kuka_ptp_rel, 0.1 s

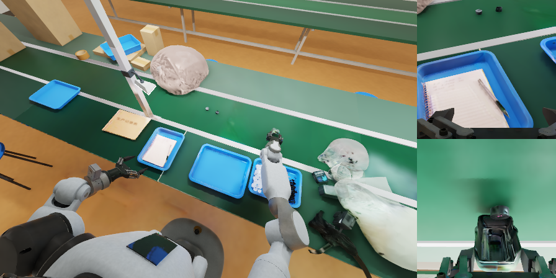R joints -14 74 -28 36 -120 9 -16, 851 -258 68, 88 -4 -47, 4 100 -2, 51. L joints 129 -72 -75 -135 -27 30 30, 300 360 175, 79 -17 -58, -23 -97 -3, 102. Camera 171 -101 922, 46 23 -86, 42 -91 -2

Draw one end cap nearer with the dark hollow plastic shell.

R: PTP_REL {A1 -1.87, A2 -2.13, A3 0.28, A4 4.75, A5 0.37, A6 0.60, A7 -2.04}
R: GRIP(24.8)
